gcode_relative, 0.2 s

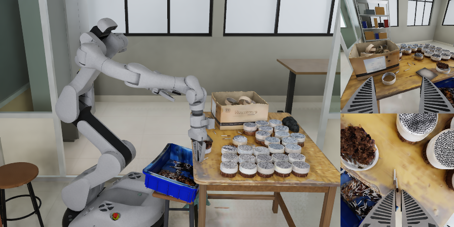R 620 -190 18, 8 -3 -100, 81 -58 8, 13. L 336 269 183, 93 2 -38, 2 -100 -1, 119. Camera 1021 -1732 843, -32 88 -34, 94 34 0

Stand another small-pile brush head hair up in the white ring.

T1 G91 G1 X2.8 Y2.9 Z0.7 A0.4 B-1.0 C1.0 S14.3
